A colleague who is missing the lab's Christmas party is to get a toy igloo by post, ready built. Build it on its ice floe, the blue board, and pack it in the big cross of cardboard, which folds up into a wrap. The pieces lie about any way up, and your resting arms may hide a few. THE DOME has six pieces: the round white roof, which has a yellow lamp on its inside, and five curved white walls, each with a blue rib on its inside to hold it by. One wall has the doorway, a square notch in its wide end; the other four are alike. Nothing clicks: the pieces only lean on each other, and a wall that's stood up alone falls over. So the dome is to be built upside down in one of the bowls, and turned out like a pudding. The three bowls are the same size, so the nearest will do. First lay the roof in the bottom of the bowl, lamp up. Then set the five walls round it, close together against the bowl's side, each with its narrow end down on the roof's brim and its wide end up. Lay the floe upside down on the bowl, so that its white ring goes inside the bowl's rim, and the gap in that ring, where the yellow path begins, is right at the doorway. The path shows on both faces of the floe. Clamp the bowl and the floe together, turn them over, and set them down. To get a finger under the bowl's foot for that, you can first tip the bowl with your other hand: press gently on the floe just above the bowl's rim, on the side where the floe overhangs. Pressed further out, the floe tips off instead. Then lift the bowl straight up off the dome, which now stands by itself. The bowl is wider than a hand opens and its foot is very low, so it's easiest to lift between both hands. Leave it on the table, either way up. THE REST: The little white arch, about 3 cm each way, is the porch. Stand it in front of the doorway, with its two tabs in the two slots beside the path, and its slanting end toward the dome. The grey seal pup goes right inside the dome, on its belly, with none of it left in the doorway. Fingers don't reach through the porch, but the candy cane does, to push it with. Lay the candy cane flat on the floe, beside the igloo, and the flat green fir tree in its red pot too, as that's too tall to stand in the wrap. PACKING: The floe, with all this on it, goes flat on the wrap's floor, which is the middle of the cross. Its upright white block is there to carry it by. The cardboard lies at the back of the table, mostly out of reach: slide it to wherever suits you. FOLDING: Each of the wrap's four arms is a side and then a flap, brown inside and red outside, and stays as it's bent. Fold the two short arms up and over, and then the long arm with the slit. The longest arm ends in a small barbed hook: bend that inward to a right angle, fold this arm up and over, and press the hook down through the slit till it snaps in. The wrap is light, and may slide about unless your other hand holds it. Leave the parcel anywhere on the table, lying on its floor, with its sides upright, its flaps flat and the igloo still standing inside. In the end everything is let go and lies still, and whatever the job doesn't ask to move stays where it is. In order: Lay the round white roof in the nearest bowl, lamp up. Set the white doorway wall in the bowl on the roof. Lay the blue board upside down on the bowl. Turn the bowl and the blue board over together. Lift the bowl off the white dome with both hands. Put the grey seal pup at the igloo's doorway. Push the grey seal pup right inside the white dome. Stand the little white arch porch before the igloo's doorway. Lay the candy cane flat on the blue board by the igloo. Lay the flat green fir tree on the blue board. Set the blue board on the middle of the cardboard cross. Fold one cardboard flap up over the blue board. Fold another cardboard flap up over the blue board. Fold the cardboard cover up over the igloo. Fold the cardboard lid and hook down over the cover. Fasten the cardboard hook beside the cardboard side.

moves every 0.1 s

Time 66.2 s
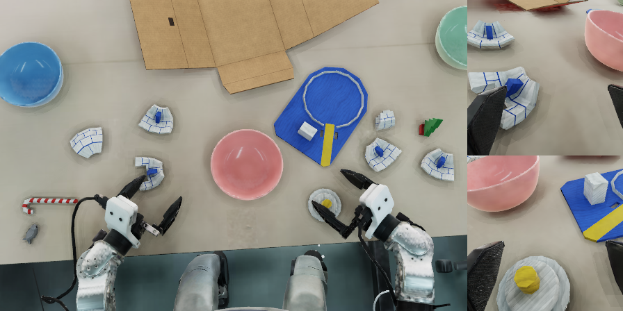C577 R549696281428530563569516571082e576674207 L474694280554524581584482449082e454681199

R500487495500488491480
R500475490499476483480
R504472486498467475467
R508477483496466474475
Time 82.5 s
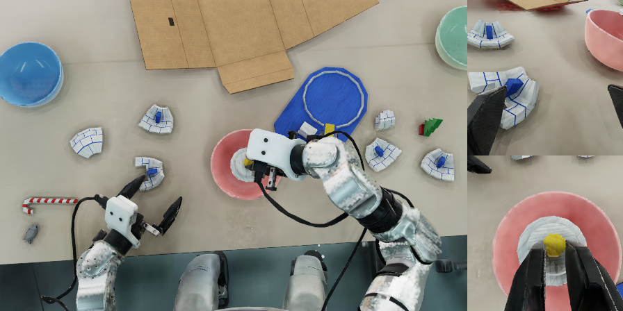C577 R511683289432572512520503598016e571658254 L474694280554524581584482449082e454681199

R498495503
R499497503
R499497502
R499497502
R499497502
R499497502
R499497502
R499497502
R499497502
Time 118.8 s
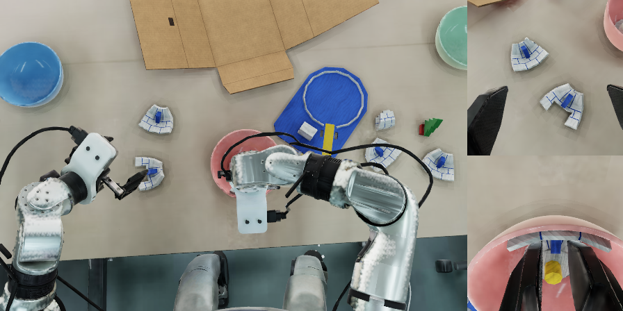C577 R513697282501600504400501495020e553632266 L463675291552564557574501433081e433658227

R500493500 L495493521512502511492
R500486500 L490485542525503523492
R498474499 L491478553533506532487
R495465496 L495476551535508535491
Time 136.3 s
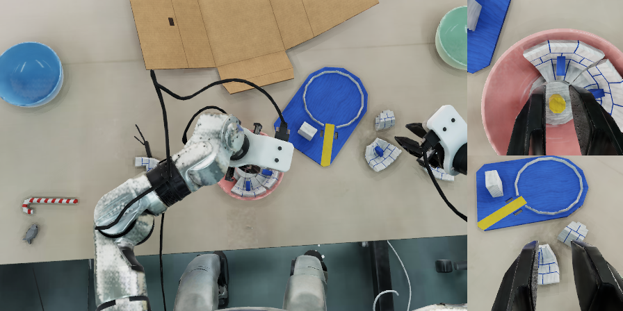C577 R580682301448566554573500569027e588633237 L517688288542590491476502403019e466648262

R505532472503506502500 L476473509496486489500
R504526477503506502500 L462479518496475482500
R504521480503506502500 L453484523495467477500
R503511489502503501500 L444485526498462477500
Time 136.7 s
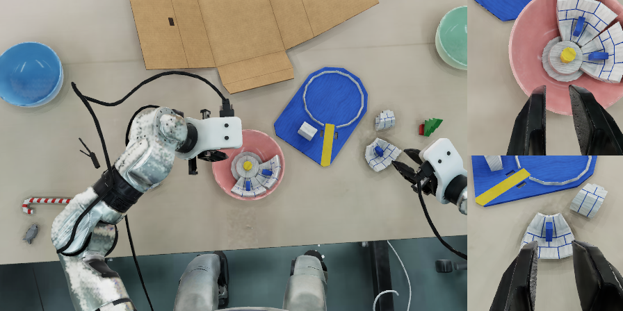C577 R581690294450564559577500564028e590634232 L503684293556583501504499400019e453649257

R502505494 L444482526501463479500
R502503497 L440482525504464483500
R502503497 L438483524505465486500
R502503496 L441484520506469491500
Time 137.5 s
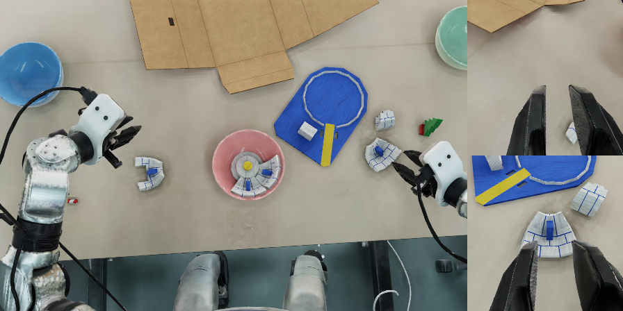C577 R581691294451562560577499564028e590634231 L464676306553565555571501430019e436652239

R502504496 L488498502501494499500
R502502497 L495500500
R501501498 L496501499
R501501498 L496501499
R501501498 L496501499
R501501498 L496501499
R501501499 L496501499
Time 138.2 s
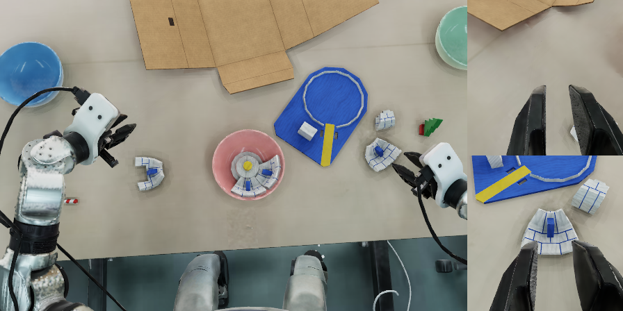C577 R582691293451563560577500564028e590634231 L462675306552564557573501432019e436652238

R501501499 L496501499
L498500499
hold
hold
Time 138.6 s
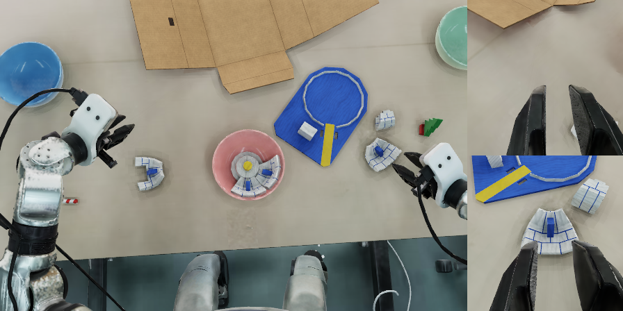C577 R582691293451563560577500563028e590634232 L462675306552564557574501432019e435652238

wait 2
R497509504500500501500
R494516508
R495514508
R495511508501500501500
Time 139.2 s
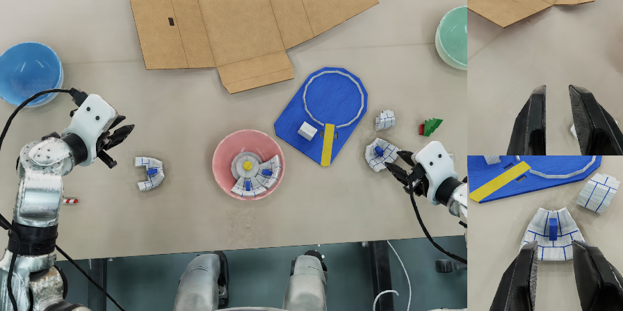C577 R580696295450562560577501563028e589638234 L462676306552564557574501432019e435652238

R495510508
R494511508
R497506506
R497504505
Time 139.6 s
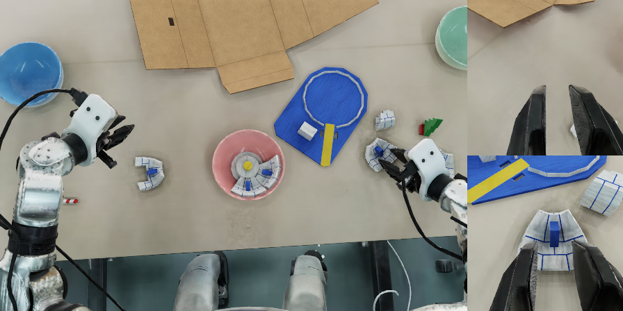C577 R578699297450562560578502563028e589641236 L462676306552564557574501432019e435652238

R496504506
R495505507
R496504506
R496503505
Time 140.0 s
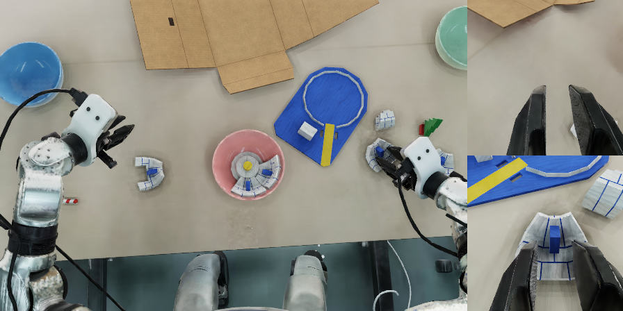C577 R577700298450562561578502563028e588642237 L462676306552564557574501432019e435652238

R495503506
R495503505
R497503503
R498503500500499499473
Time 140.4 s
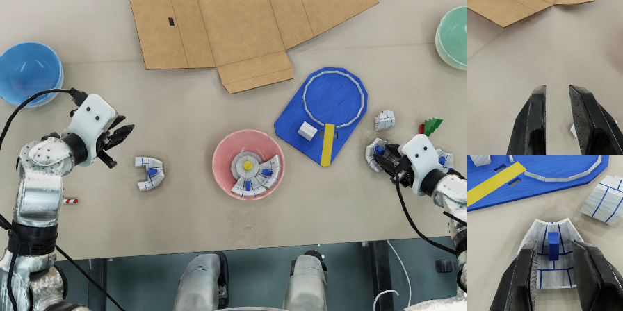C577 R577701300450561561578501563021e588643237 L462676306552564557574501432019e435652238

R498503500500499499473
R497502500500498500487
R496501500500498500494
R497502500500498500494
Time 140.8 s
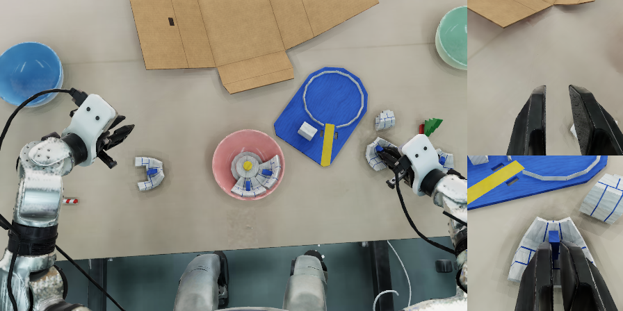C577 R577701300450561562578501562008e588643238 L462676306552564557574501432019e435652238

R497502500499498500494
R497501500
R497502500
R497502500
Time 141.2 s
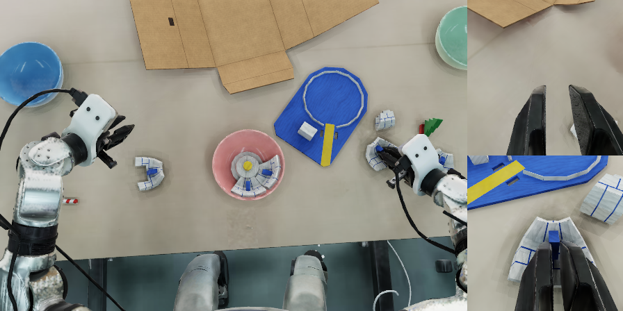C577 R577701300450561561578501563008e588643238 L462676306552564557574501432019e435652238

R497501500
R497501500
R497501500
R497502500
R497502500
R497501500
R497501500
R497501500
R497501500
R497501500
R497501500
R498501500
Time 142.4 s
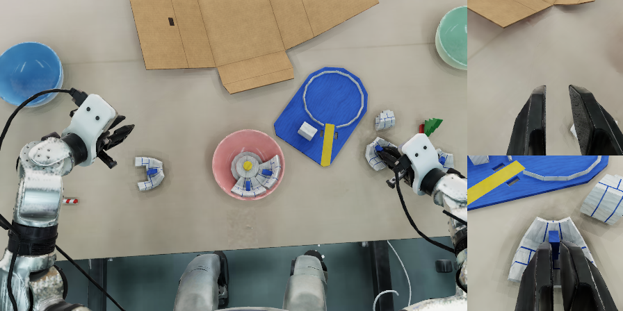C577 R577701300450561561578501563008e588643238 L462676306552564557574501432019e435652238

R498501500
R498501499
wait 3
R499491499
R499481500
R490470500500493499494
R481465501500486499494
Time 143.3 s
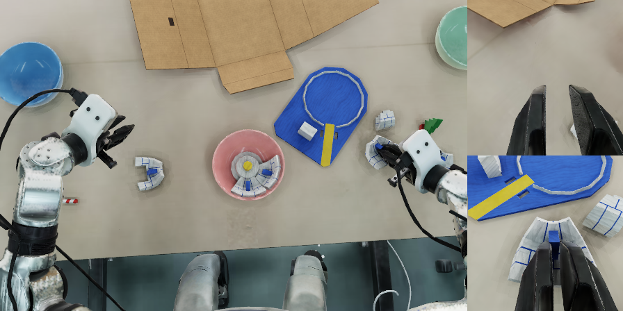C577 R574694299446562557574502567008e588639238 L462676306552564557574501432019e435652238

R458470498498470497494
R443477496496458494494
R439483493497451489494
R442487491498449486494
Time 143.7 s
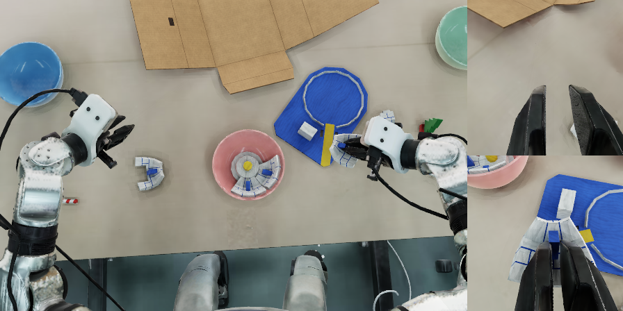C577 R552686297430568521530501596008e584635244 L462676306552564557574501432019e435652238

R451489491501451481494
R456490493504452478494
R463494496508455473494
R465496498511456471494
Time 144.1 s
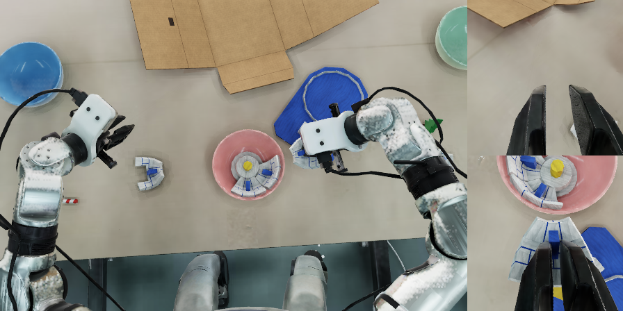C577 R535683294449585488469495595008e574633256 L462676306552564557574501432019e435652238

R469498503515460468494
R470500506518462467494
R474502510520468469494
R478502512521473471494
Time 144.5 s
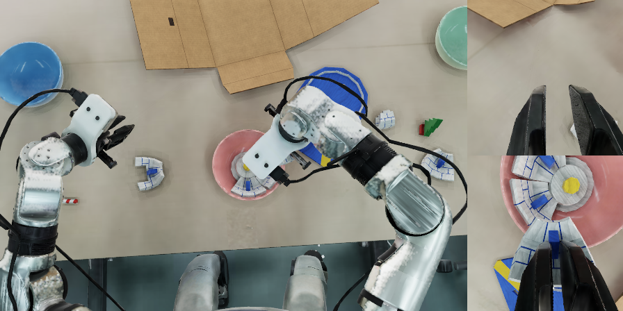C577 R524684294490599493427497569008e560628264 L462676306552564557574501432019e435652238

R482502513520480477494
R483502513518483481494
R490500510512491489494
R496497507507496495494e490493500
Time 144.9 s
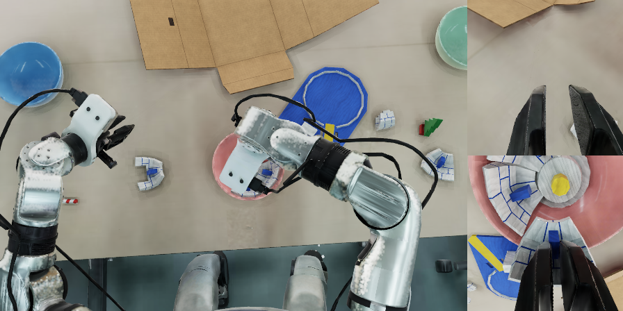C577 R519686297509599511416502554008e551626266 L462676306552564557574501432019e435652238

R500495505503500499494
R498496502
R496497500
R496496501
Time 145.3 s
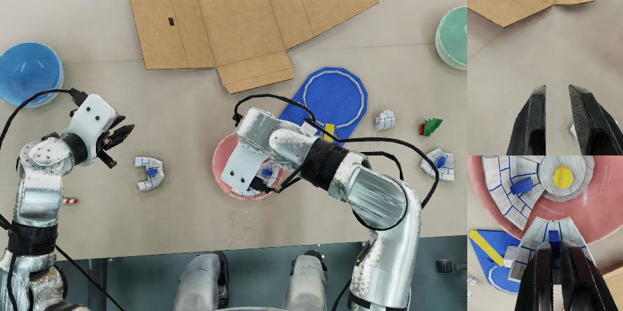C577 R520686298511599512416503554008e550625266 L462676306552564557574501432019e435652238

R496496501
R496496501
R497496501
R498497501
R498497501
R498497501
R498497501
R498497501
R498497501
R498497501
R499498501
R499498501
R499498501
R499498501
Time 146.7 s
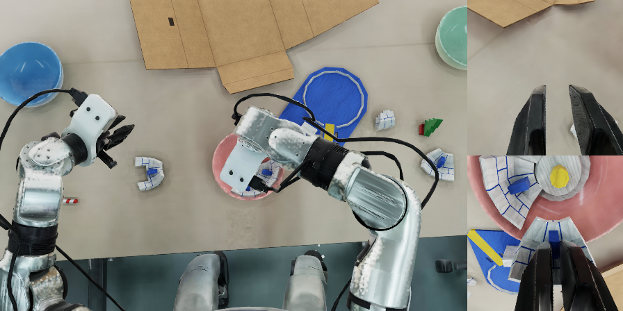C577 R519685298510599513416502554008e550625266 L462676306552564557574501432019e435652238

R499498501
R499498501
R499498500
R499498500
R499498500
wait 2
R497507503504495498494
R496515506508491496494
R498520506508492496494
R502520505505496497494
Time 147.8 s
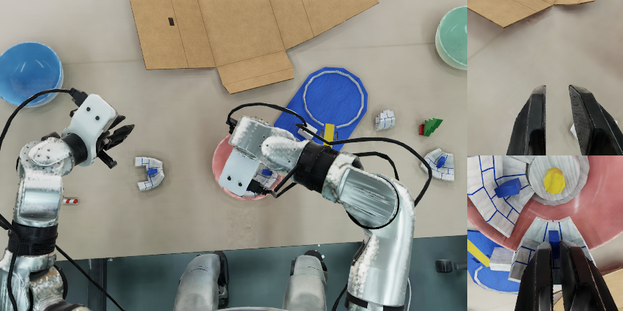C577 R518690299511598519412500548008e549626266 L462676306551564557574501432019e435652238

R502516503502498498494
R502513502499500500494
R502511502498502502494
R501510500496502502494
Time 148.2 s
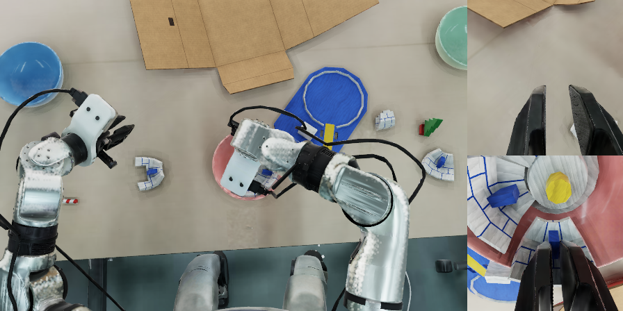C577 R518694299510598518412501548008e548629267 L462676306551564557574501432019e435652238

R500509498496502503494
R500508497494505504494
R500508495492509506494
R500505497493508505494
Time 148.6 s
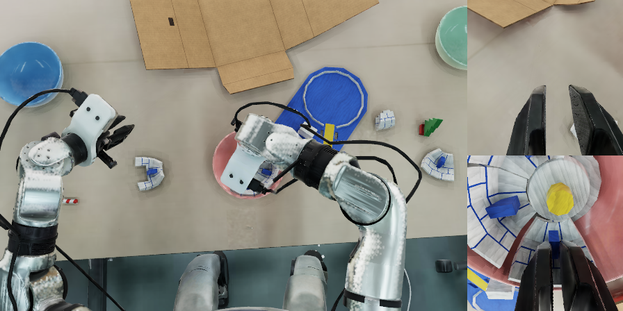C577 R518697299507599511416500554008e549632267 L462676306551564557574501432019e435652238

R499503497496504503494
R500502498
R500502498499500500514
R500502498499500500514
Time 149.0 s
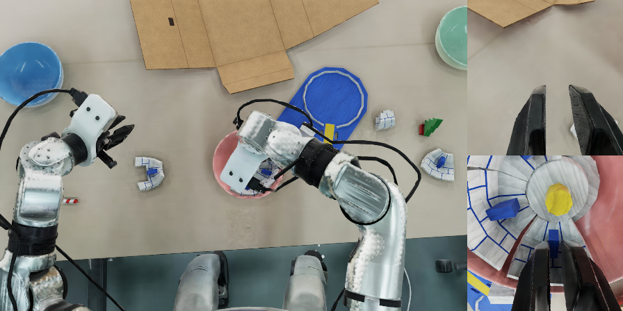C577 R518697298506599509417500555015e549632267 L462676306551564557574501432019e435652238

R500502498499500500510
R500502498
R500502498
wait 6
R499492499 L499500495499507515500
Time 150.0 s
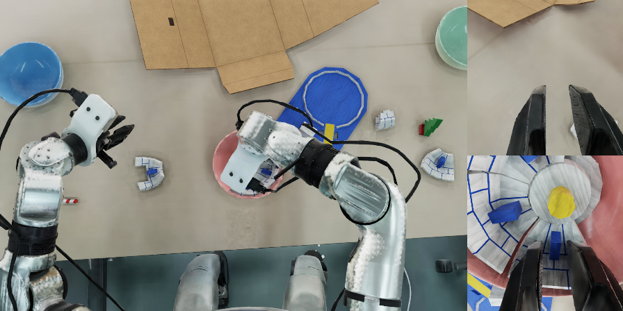C577 R519698298506599508417501555020e549632267 L462675306551565557573502432019e435651238

R499485499 L498501489499514530500
R498473499 L497508482496520536506
R499466500 L497518476492523533506
R507467500497508506500 L496522475491522519505
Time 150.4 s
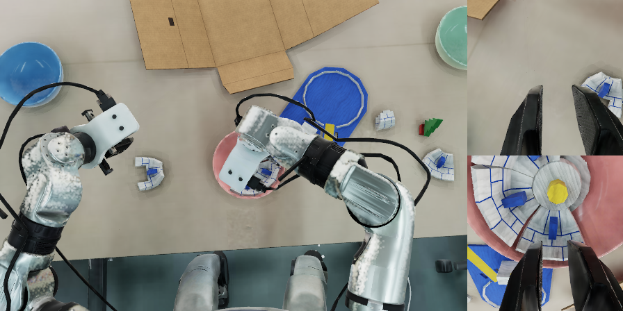C577 R519689298506600508417501556020e551628266 L461677300536583542550520416024e435645239

R515472501494514512500 L496522476491521507500
R529481505491525521500 L497519480492518496500
R537488508489533527500 L497516485493515492500
R544492510489539529500 L498512488495512489500
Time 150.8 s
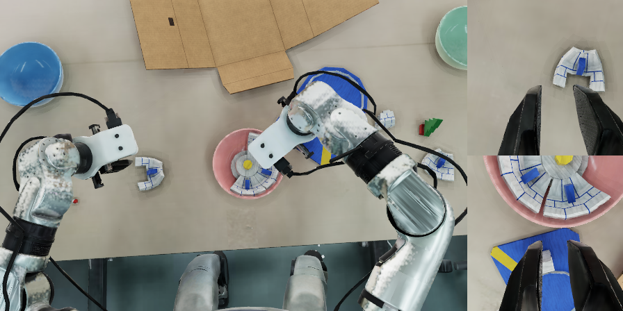C577 R531684299483598497442492581020e563628262 L460684292545586525532510406026e434646237

R543489512490540530500 L500509490496510488500
R544488513493542530500 L501507491497508488500
R546487515495543529500 L501506493498507488500
R548487516498545527500 L501505494499506490500
